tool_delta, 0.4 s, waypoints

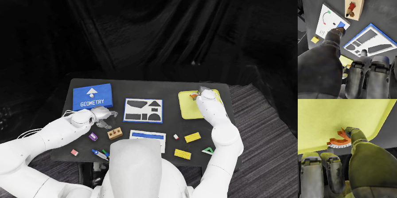R 336 1112 548, -11 99 8, -63 -1 -78, 47, tips -49 -69 201, -48 -127 200, -22 -77 99, -3 -78 93, 16 -85 82. L -223 1000 328, 20 98 -6, 28 0 96, 59, tips -55 59 200, -56 128 199, -28 75 100, -8 77 94, 9 86 86. Camera 1154, 0 90 43, 100 0 0

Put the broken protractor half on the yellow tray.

R501499508500500500489t500500500 L500500500500500500502t500500500i500499500r500500500
